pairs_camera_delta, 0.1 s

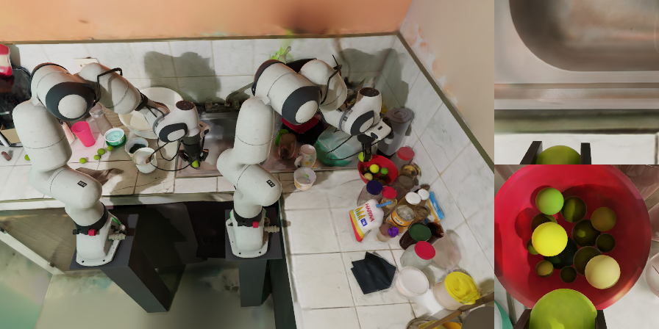R 523 -39 1321, 25 64 73, -13 77 -63, 44. L -241 -4 1405, 0 63 78, 100 -2 2, 30. Camera 1189, 0 -62 -78

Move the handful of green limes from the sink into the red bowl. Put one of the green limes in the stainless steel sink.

R: position x=+0 y=+0 z=+0 rotation rx=+0.1 ry=+0.0 rz=+0.0 grip=-40 | L: position x=+44 y=+11 z=+2 rotation rx=-0.4 ry=-0.6 rz=-0.9 grip=-30
